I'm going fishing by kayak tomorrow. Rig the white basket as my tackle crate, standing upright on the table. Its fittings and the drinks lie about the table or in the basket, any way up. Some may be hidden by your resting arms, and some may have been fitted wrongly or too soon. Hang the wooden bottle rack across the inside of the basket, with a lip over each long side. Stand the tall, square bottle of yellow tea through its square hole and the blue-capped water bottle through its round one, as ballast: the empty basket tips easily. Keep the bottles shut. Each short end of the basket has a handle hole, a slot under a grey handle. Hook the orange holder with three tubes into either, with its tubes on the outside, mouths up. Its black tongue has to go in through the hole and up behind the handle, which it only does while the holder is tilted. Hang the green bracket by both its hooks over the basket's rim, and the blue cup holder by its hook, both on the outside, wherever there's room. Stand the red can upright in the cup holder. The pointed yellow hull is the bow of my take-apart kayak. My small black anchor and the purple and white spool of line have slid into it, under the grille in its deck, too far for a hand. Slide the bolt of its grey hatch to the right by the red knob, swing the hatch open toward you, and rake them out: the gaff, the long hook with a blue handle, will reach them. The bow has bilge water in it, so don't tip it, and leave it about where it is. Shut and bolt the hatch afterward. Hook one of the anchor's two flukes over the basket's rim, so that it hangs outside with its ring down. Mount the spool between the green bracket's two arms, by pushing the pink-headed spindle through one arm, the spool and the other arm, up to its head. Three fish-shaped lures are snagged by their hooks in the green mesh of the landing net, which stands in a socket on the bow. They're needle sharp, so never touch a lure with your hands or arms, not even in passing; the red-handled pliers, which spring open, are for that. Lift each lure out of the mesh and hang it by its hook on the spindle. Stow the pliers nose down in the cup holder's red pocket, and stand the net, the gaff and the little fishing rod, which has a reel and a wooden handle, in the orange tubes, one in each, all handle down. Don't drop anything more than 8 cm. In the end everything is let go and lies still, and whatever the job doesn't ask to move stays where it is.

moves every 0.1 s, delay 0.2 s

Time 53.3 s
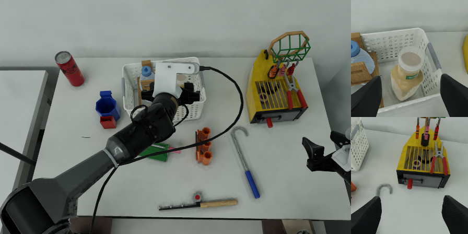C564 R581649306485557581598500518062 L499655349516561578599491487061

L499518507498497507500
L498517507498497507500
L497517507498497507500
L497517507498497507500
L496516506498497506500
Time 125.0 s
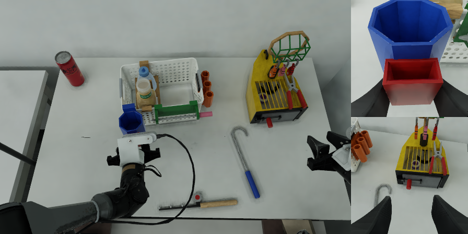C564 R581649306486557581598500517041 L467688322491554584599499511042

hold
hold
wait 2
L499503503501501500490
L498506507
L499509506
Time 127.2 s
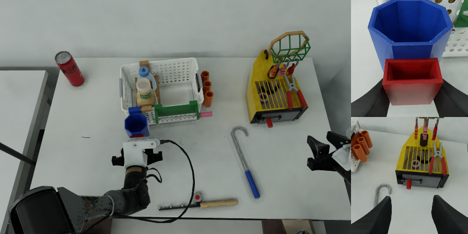C564 R581649306486557581598500517041 L468697324494550586600500507042

L496499500
L496499500
L496499500
L497499500
hold
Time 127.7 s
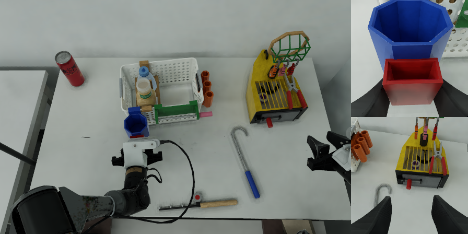C564 R581649306486557581598500517041 L467697324493550587600500508042

hold
hold
hold
L501499500500501500521
L501499500500501500521
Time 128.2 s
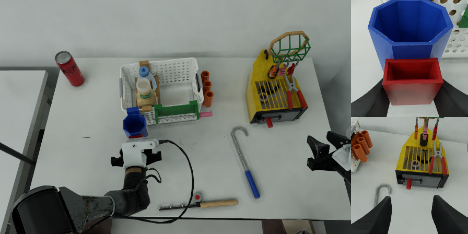C564 R581649306486557581598500517041 L466697324492549587600500509042

L501499500500501500513
hold
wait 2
L503494487
L504488475
L504481467498503495500
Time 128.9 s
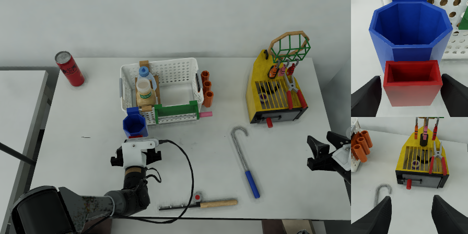C564 R581649306486557581598500517041 L467696324492549587600499509061

L503477465498504490500
L504478471499506485500
L506481477499508483500
L512481486499509481500
L519481490499511479500
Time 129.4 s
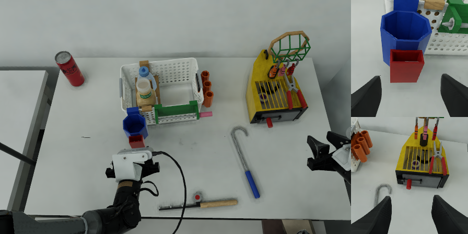C564 R581649306486557581598500517041 L468685312505548588598483504061

L525476495500513479500
L529471499501514479500
L532461504503514480506
L536452508505515480506
L536442514507514483500
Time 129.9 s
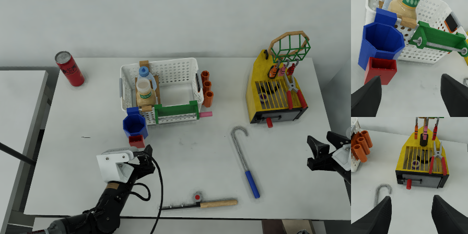C564 R581649306486557581598500517041 L473674310527542587590456494063

L533438518509514486500
L526437524510513492500
L521438529510511496500
L511442535509508502500
L504449541507505506500
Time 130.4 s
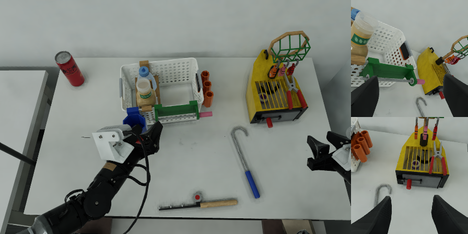C564 R581649306486557581598500517041 L481650319545524586576439477067

L496465541503503509505
L491477538500501510505
L487483536499499509500
L492489526499499506500
L488491525498498506500
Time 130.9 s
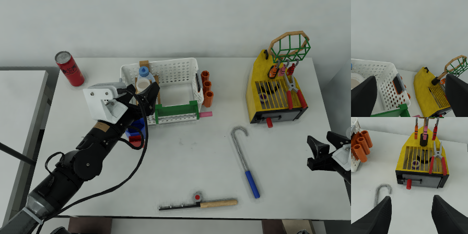C564 R581649306486557581598500517041 L478632337545520587581449470071

L483492528498497507500
L477491533497496508500
L484492525497497505500
L481494523497496504500
L477496525496495504500
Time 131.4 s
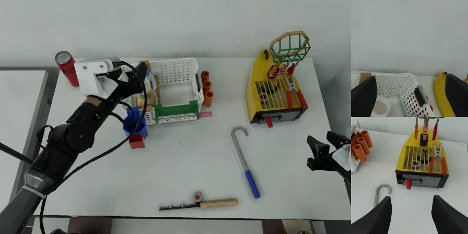C564 R581649306486557581598500517041 L471631347538525589588459474071

L471496529496493505500
L478495522497495503500
L477496520497494503500
L473496522496494503500
L468497525496492503500
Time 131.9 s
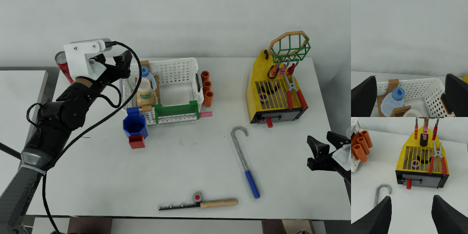C564 R581649306486557581598500517041 L460633358527535590594469483071

L476495519498494501500
L476497517497494501500
L472498518497494501500
L466499520496492502500
L474496515498494501500
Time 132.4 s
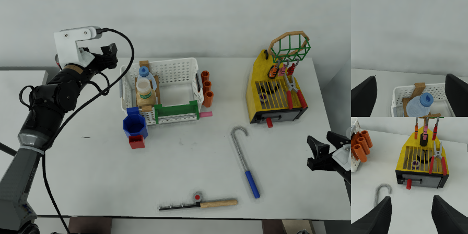C564 R581649306486557581598500517041 L447636366516544589597477494071

L475498514498494501505
L472499514497494501505
L466501517496492501500
L475498512498494500500
L475500511498494500500
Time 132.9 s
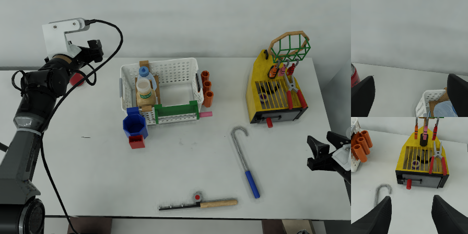C564 R581649306486557581598500517041 L433642373504552586599485505075

L473502511497494500500
L468505513496493501500
L476500510497494500500
L478503509497495500500
L476506510497495500500
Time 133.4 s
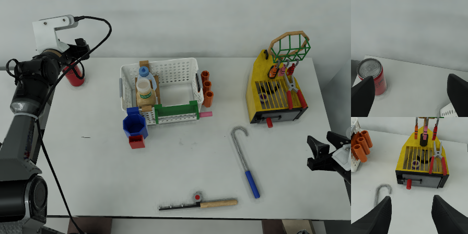C564 R581649306486557581598500517041 L422649378495559581599491513075

L472510511496494500500
L479504507497495499500
L482506507497495499500
L483510508496496499500
L482514509495496499500
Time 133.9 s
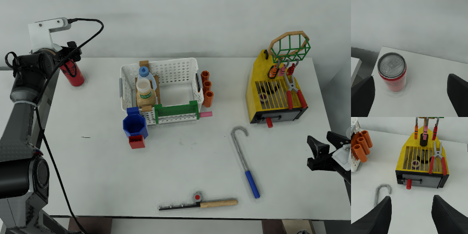C564 R581649306486557581598500517041 L411659382487567573598497520075

L487507506497496499500
L492504504498497499500
L495501504499498498500
L496500505499498498500
L497499504
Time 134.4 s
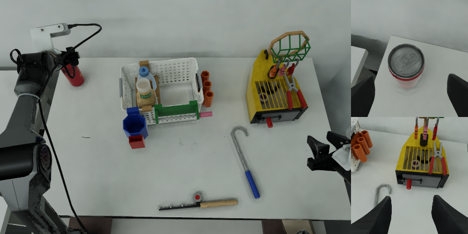C564 R581649306486557581598500517041 L405670385483573566597500524075

L499495502501498498500
L500491502501498498500
L501489502502499497500
L502488502502499497500
L502489501502499498500
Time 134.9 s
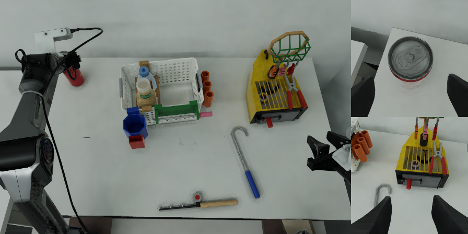C564 R581649306486557581598500517041 L404677386483576562597502525075

L502488502502499498500
L503488502
L503485501502499498500
L503482501503499498500
L504479501504499498500
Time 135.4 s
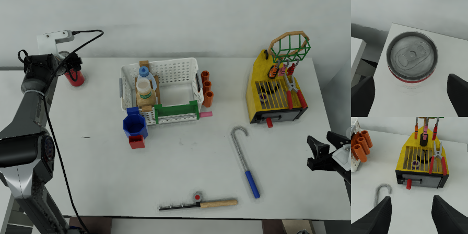C564 R581649306486557581598500517041 L403681386483578560597502525075

L504479500504499498500
L504479500504499498500
L504479501504499498500
L503480500503499498500
L502483500503499498500
L502490500
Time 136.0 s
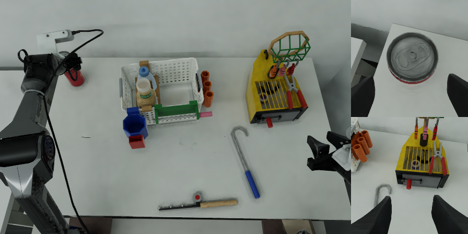C564 R581649306486557581598500517041 L403679387483577561597502525075

L502497500
hold
hold
hold
L498507506
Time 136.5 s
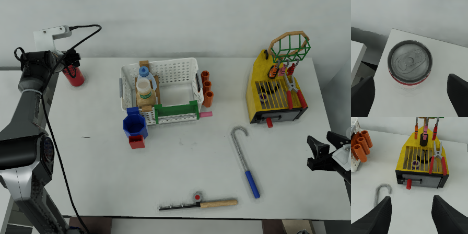C564 R581649306486557581598500517041 L404676387483576562597500526075

L497514511
L497513510
L496518511
L496517513
L495515514
L496511510
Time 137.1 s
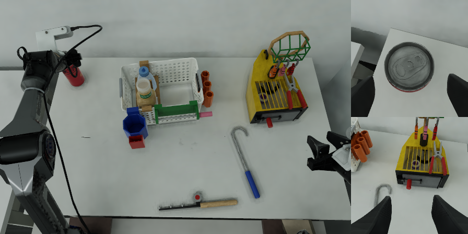C564 R581649306486557581598500517041 L403680390484577562597500526075

L496509509
L496507508
L496507509
L496508508
L495509508
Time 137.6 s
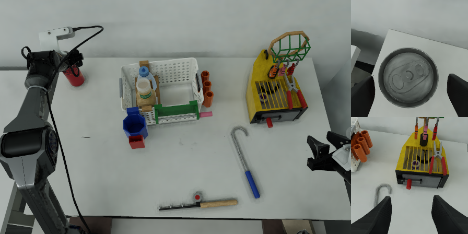C564 R581649306486557581598500517041 L403683393484577562597499526075

L496508508
L496505506
L497503504
L497501503501501501470
L497501503501501501470
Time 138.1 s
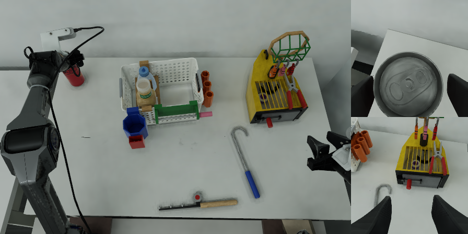C564 R581649306486557581598500517041 L402686394484577561597499526075

L497501503501501501483
L498501503501501501490
L498501503501500501490
L498501503501500501490
L498501502
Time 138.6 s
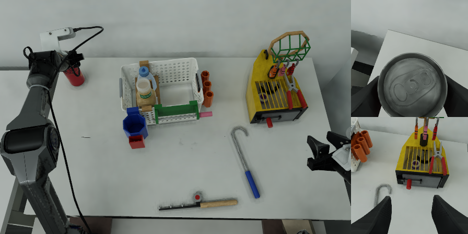C564 R581649306486557581598500517041 L402686395484577562597499526057

hold
hold
hold
hold
L500490499
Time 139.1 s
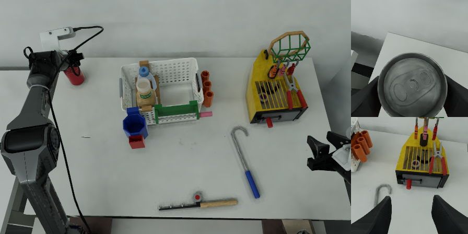C564 R581649306486557581598500517041 L402686395484576563597499526057

L500478498
L504463494502501501490
L508447491504502502490
L517433487507504503490
L525422484510505503490
L535421481511507503490
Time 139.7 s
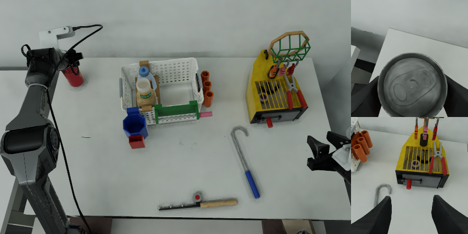C564 R581649306486557581598500517041 L403681392484578560597500525057

L542428477510509503490
L546439473507510502490
L548447471506511502490
L545456471505510501490
L542462473504510501490
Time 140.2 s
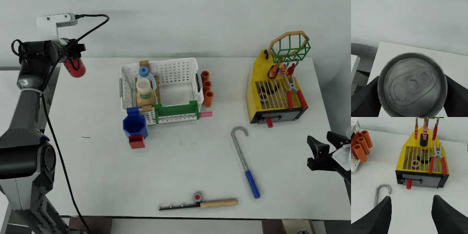C564 R581649306486557581598500517041 L415660385488573567599501516057

L537468476504509500490
L536472476503509500490
L537475474503509499490
L536477475502509499490
L537479474502510499490
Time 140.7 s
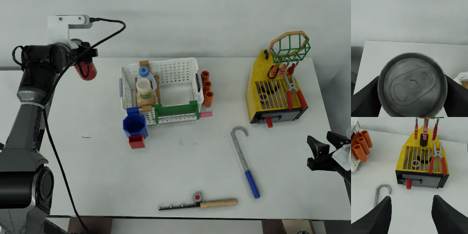C564 R581649306486557581598500517041 L430649373496572569600503503057

L537482472501511499490
L535484473501510498490
L536487472501510498490
L536489470500511498490
L534491471500511499490
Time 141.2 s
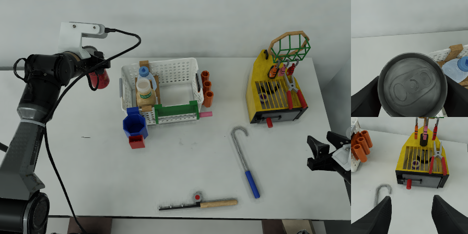C564 R581649306486557581598500517041 L443645361505573568599503490057

L534493470499511499490
L534495469499512498490
L533496470499511498490
L532498469498512498490
L530500471498512498490
